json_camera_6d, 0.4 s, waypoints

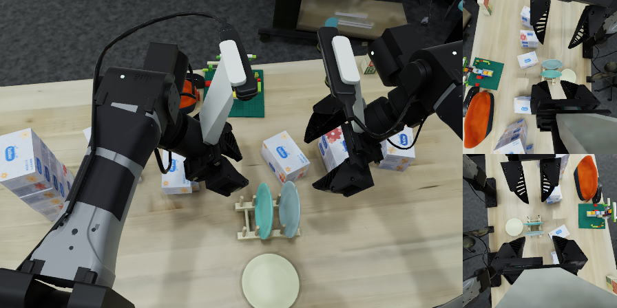R 139 9 627, -62 44 65, -5 -85 53, 84. L 17 20 621, 64 34 69, 19 80 -57, 43. Camera 768, 0 -49 -87
{"right": {"position": [0.139, 0.009, 0.627], "rotation": [-0.783, -0.295, -0.548, -0.052, -0.847, 0.530], "gripper": 0.084}, "left": {"position": [0.017, 0.020, 0.621], "rotation": [0.746, -0.494, -0.447, 0.186, 0.799, -0.572], "gripper": 0.043}}

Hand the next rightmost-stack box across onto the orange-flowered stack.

{"right": {"position": [0.130, 0.007, 0.617], "rotation": [-0.753, -0.248, -0.610, -0.118, -0.861, 0.495], "gripper": 0.084}, "left": {"position": [0.028, 0.008, 0.603], "rotation": [0.731, -0.418, -0.540, 0.119, 0.857, -0.502], "gripper": 0.043}}
